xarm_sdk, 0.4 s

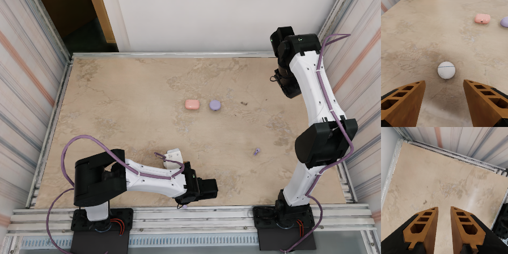R 360 -325 249, 18 -37 -91, -94 -33 -5, 19. L 160 74 66, 70 25 -67, 29 -95 -5, 62. Camera -177 17 950, 49 -1 -87, -2 -100 1
right.set_servo_cartesian([359.7, -324.6, 249.2, -177.0, -23.9, -71.8])
right.set_gripper_position(174)
left.set_servo_cartesian([159.8, 74.1, 66.5, -176.0, -48.2, 14.1])
left.set_gripper_position(572)

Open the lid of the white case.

right.set_servo_cartesian([359.8, -324.3, 249.2, -177.0, -23.9, -71.7])
left.set_servo_cartesian([172.0, 72.3, 63.2, -179.7, -51.9, 17.7])
left.set_gripper_position(573)
